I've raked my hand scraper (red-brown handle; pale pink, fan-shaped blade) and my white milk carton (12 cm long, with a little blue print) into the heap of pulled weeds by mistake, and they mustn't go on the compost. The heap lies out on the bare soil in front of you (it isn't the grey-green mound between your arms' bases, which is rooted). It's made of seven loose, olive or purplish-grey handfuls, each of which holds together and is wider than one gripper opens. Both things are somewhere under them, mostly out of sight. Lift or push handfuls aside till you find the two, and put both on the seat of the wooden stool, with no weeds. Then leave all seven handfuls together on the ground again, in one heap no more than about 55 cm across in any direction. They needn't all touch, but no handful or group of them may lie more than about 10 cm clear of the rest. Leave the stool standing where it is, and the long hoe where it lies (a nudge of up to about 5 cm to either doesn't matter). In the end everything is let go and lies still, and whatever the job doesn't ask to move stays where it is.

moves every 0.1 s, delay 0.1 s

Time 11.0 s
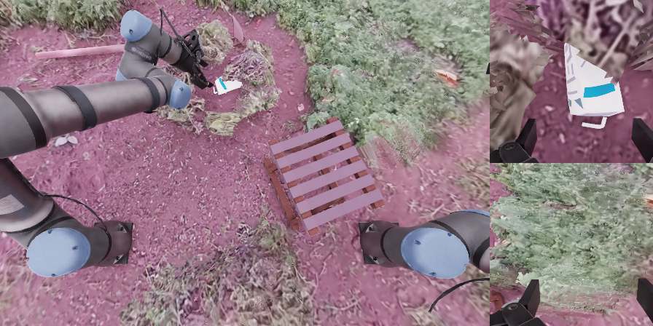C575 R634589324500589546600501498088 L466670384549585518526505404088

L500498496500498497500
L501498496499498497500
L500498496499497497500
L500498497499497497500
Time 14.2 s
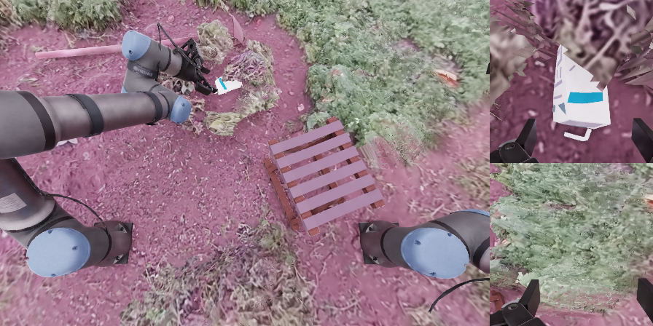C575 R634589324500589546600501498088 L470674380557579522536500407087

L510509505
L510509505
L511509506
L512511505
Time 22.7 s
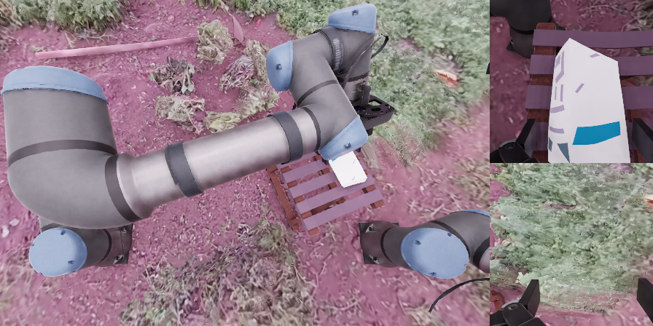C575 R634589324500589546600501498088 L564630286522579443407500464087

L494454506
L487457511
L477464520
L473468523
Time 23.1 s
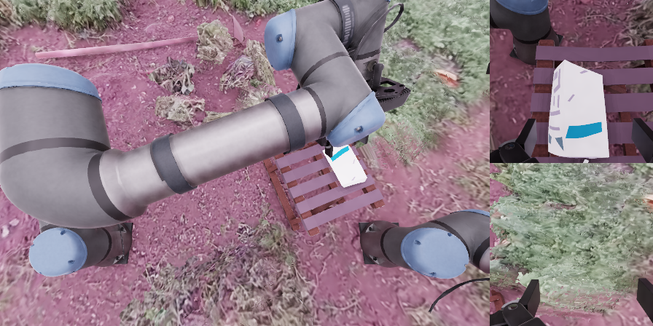C575 R634589324500589546600501498088 L561616288522579443407500464087

L481481517
L492490508
L501498501
L501499501
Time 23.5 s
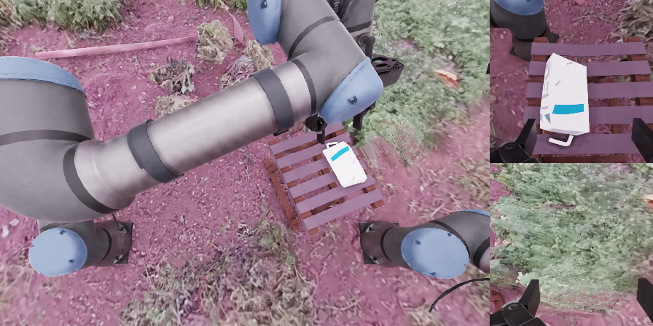C575 R634589324500589546600501498088 L555610293522579443407500464087

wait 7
L496505510501500500500
L483519535506501499500
L463539572514502498500
L438558604520504498500
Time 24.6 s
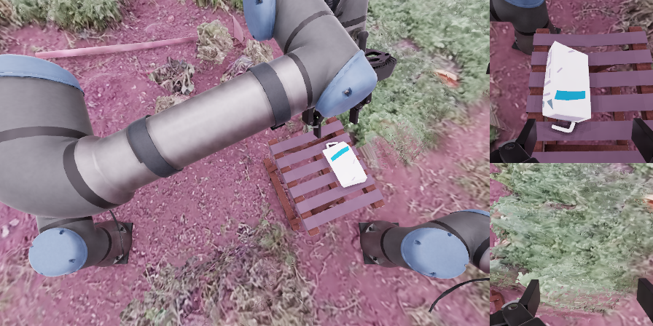C575 R634589324500589546600501498088 L552614301523581446406503465087

L413566625525505500500
L436544584517504501500
L421545585518505503500
L401549591519507505500
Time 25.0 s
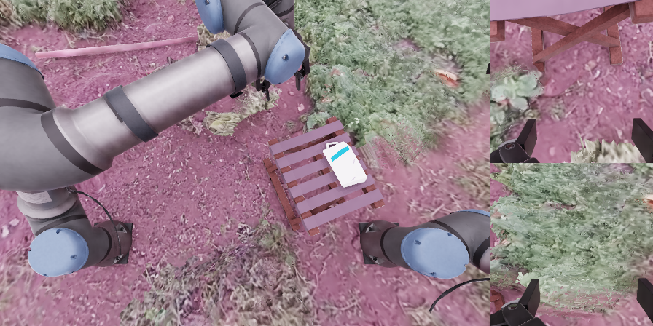C575 R634589324500589546600501498088 L528634337521592467405512472087

L410544580517506505500
L406539569515506507500
L398537563514506509500
L407533555512505508500
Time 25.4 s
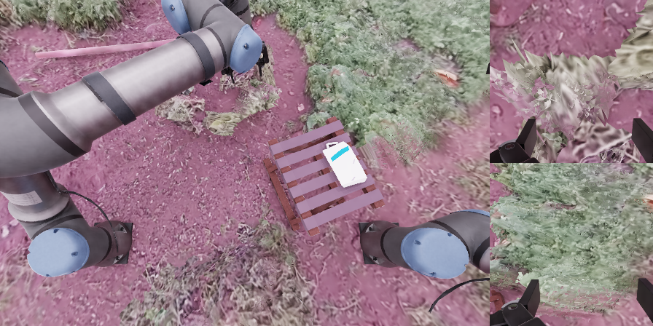C575 R634589324500589546600501498088 L495649366513598486402510482087

L419525540510505508500
L430520530508504507500
L428520529507504508500
L468508511503502504500
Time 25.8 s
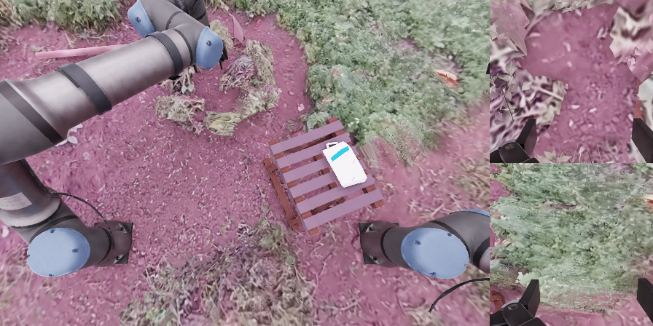C575 R634589324500589546600501498088 L461660384501600500401501489087

L492502501
L499500498
hold
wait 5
L499506501500500500460
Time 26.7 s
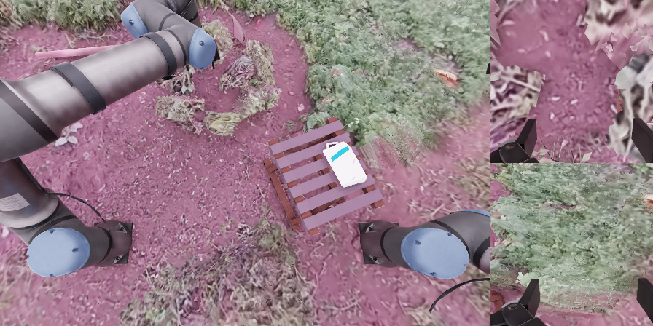C575 R634589324500589546600501498088 L459660384500600500400500490087

L499512501500500499460
L499517502500499499460
L499520501500499500476
L499520502500499501492
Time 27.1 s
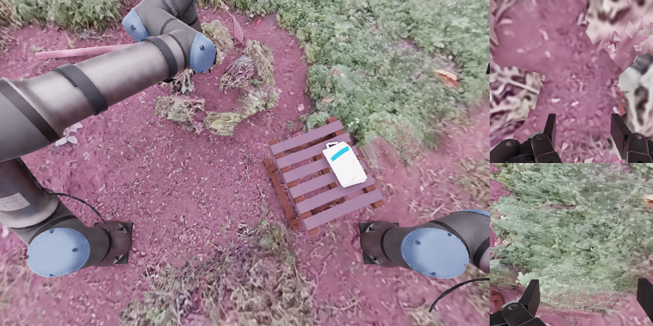C575 R634589324500589546600501498088 L459664384500600500401500490050

L498520501
L499519501
L499514501
L497513501
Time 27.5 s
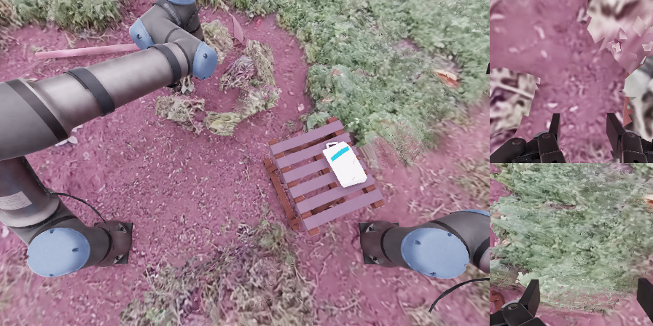C575 R634589324500589546600501498088 L459670385500600501401500489046

L495514501
L493518501
L493519501
L493519501
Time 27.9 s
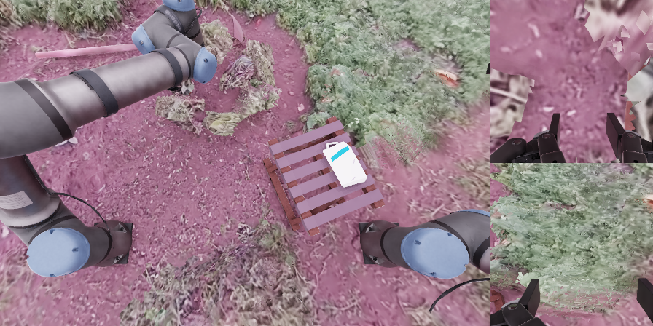C575 R634589324500589546600501498088 L457674385500600501401500489046

L493518501
L494515501
L490510500
L486505500
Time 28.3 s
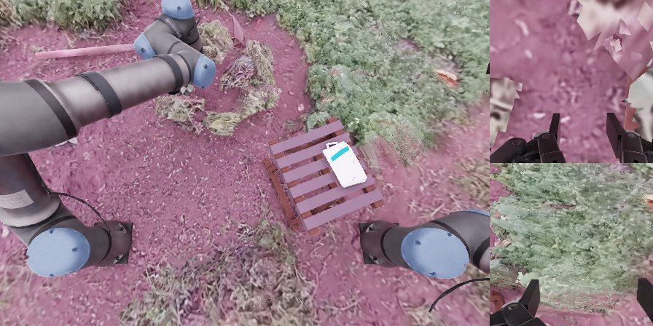C575 R634589324500589546600501498088 L455679385500600501401500489046

L482503499
L482500500
L482500499
L483500500
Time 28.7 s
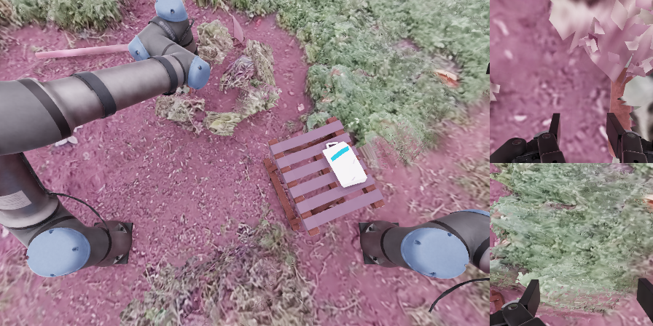C575 R634589324500589546600501498088 L450680384499600500401499489046

L483500499
L488500500
L488498500
L487497500
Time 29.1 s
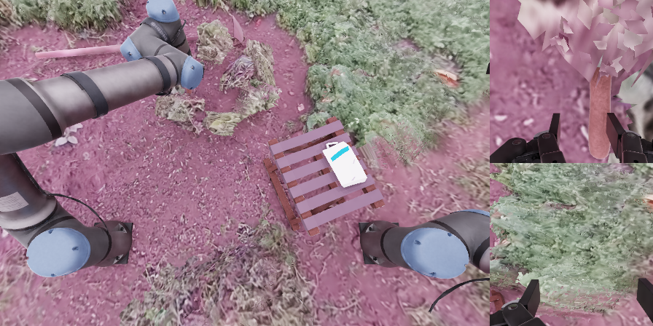C575 R634589324500589546600501498088 L444680384499600500401500489046

L482497499
L482497499
L483497499
L485497499
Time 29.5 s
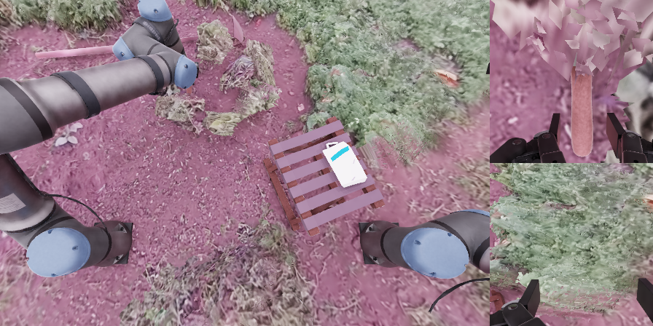C575 R634589324500589546600501498088 L439679383499600500401500489046

L487498499
L502480499
L515461498
L517464499
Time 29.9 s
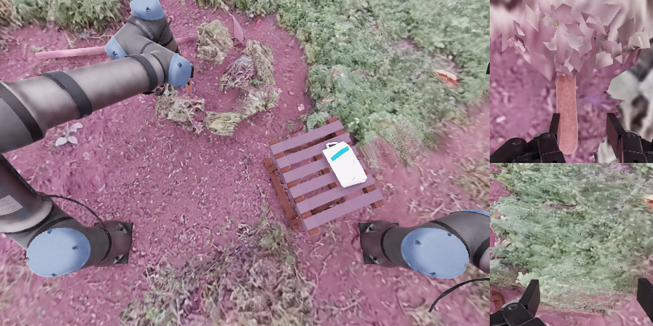C575 R634589324500589546600501498088 L436676383499600500401499489046

L508483501
L501499502
hold
hold
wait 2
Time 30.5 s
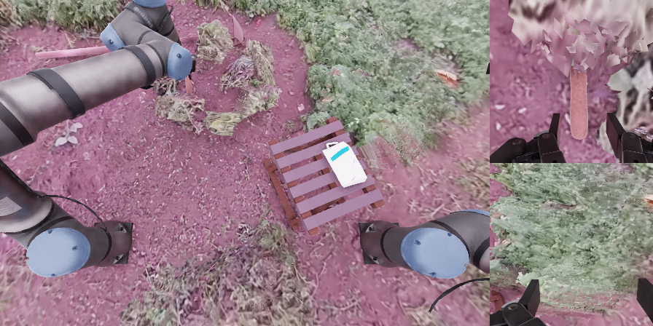C575 R634589324500589546600501498088 L440669382499600500401500489046

hold
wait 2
L500506501
L500512503499500499500
L500516503
